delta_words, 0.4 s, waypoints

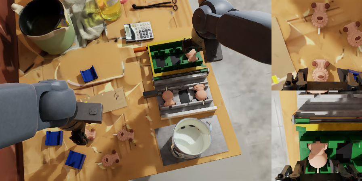R 141 819 452, -4 97 25, -99 0 -15, 43. L -207 794 164, 0 100 0, -5 0 -100, 56. Camera 868, -7 93 35, 100 7 0

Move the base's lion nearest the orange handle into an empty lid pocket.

R left 23 up 33 near 44 tipaway 0 L open 1
